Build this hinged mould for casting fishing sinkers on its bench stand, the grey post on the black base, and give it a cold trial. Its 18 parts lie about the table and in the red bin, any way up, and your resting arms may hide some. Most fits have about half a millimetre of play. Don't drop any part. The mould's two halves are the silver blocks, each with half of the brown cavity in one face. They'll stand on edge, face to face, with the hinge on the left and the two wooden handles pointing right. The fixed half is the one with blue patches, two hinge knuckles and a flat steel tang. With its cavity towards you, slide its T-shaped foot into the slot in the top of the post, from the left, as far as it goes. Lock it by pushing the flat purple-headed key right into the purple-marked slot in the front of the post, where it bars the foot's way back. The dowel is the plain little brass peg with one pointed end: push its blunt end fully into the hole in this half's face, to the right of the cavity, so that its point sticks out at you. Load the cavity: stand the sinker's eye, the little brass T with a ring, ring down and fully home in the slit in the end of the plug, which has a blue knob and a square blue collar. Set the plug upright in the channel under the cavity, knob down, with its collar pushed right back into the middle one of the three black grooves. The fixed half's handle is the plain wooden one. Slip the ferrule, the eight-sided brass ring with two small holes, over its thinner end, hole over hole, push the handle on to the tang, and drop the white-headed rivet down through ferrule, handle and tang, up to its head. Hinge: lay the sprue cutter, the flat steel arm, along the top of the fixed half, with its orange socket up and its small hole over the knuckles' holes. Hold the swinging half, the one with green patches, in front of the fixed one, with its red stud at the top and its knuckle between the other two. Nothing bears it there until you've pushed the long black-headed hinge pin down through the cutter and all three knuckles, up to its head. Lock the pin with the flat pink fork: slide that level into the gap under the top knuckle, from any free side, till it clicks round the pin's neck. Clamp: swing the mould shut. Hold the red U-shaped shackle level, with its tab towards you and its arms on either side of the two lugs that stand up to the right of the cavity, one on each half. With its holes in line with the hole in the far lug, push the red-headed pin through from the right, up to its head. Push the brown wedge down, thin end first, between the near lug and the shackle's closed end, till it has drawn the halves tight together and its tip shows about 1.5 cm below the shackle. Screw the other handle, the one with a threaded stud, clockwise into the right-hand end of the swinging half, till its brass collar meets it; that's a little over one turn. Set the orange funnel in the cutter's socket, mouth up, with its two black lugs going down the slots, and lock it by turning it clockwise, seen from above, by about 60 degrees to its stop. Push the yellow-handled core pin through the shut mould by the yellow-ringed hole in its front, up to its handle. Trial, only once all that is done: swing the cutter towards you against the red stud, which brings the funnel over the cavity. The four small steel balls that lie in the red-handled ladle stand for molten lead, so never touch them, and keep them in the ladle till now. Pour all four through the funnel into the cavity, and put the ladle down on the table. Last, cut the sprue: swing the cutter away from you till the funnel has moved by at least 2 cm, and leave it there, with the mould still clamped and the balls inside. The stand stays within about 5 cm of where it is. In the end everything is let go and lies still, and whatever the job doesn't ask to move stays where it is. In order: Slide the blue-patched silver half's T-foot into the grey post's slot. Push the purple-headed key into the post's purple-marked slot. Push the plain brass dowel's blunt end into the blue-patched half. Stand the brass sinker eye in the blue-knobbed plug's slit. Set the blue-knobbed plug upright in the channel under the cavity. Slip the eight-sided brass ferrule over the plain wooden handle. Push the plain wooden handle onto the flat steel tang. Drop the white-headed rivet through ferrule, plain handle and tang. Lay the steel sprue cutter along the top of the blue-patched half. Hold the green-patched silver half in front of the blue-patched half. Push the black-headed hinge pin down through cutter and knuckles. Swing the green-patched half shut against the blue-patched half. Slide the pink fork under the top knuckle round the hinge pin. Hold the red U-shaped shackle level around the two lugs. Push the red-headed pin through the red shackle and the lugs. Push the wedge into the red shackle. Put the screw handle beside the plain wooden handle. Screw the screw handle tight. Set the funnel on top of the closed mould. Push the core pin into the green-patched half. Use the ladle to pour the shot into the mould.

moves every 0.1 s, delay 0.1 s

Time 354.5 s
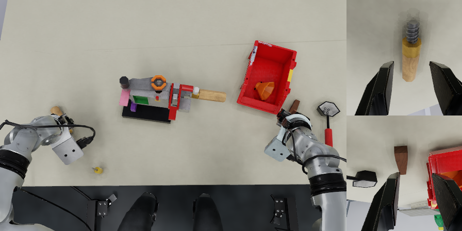C575 R569694302517588545414491549036e565642236 L423697295487597522416501446040e419633245

R513510496498498493500
R512509496498499494500
R510507496498500496500
R508505496
R506505496
